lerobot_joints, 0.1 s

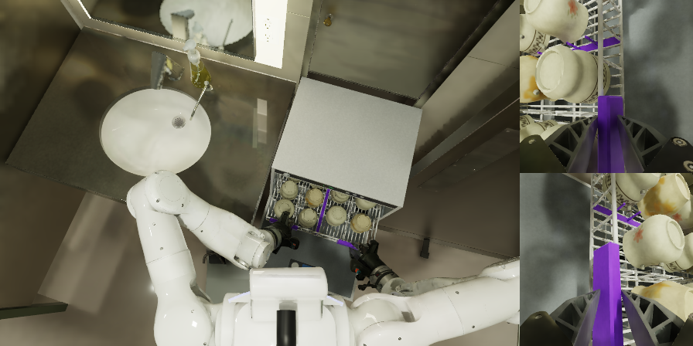R joints 38 -24 -128 -131 14 1 -48, 221 -260 -95, 63 33 -70, 78 -23 58, 18. L joints -7 -69 53 -129 -59 32 31, 286 -45 -100, 36 -44 -82, -83 25 -49, 20. Camera 80 46 1135, 31 2 -95, 3 -100 -1
{"right_j1.pos": 38.3, "right_j2.pos": -24.0, "right_j3.pos": -128.0, "right_j4.pos": -131.1, "right_j5.pos": 14.2, "right_j6.pos": 0.8, "right_j7.pos": -48.3, "right_grip.pos": 21, "left_j1.pos": -7.3, "left_j2.pos": -68.9, "left_j3.pos": 52.8, "left_j4.pos": -129.0, "left_j5.pos": -58.5, "left_j6.pos": 32.2, "left_j7.pos": 30.9, "left_grip.pos": 23}

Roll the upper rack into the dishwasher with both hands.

{"right_j1.pos": 38.0, "right_j2.pos": -20.3, "right_j3.pos": -121.8, "right_j4.pos": -127.8, "right_j5.pos": 14.5, "right_j6.pos": 4.7, "right_j7.pos": -46.9, "right_grip.pos": 15, "left_j1.pos": -2.9, "left_j2.pos": -73.4, "left_j3.pos": 49.0, "left_j4.pos": -123.5, "left_j5.pos": -61.6, "left_j6.pos": 38.6, "left_j7.pos": 38.1, "left_grip.pos": 18}
